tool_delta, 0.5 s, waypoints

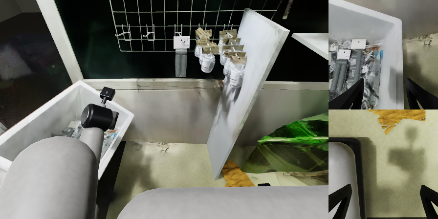R 364 732 128, 9 99 14, 100 -9 2, 89. L -241 494 435, -7 79 61, 96 22 -18, 55. Base. Camera 1012, -2 72 70, 100 2 0

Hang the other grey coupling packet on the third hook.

R500500500499499500500 L500500500500501500501 B521515500
